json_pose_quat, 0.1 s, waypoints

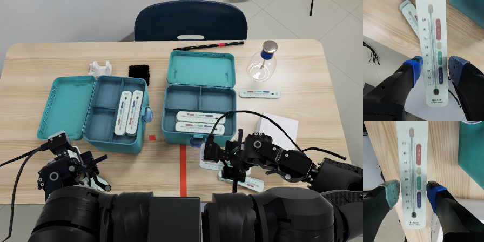R 167 -120 119, 5 20 -98, 98 -18 2, 30. L 150 268 161, 26 15 -95, 45 -89 -2, 32. Camera -6 0 888, 37 0 -93, 0 -100 -1
{"right": {"position": [0.167, -0.120, 0.119], "rotation": [0.062, -0.762, -0.639, -0.086], "gripper": 0.030}, "left": {"position": [0.150, 0.268, 0.161], "rotation": [0.043, -0.962, -0.226, -0.147], "gripper": 0.032}}

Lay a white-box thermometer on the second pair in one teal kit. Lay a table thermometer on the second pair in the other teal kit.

{"right": {"position": [0.192, -0.097, 0.149], "rotation": [0.056, -0.745, -0.658, -0.092], "gripper": 0.018}, "left": {"position": [0.196, 0.242, 0.196], "rotation": [0.035, -0.980, -0.120, -0.156], "gripper": 0.018}}
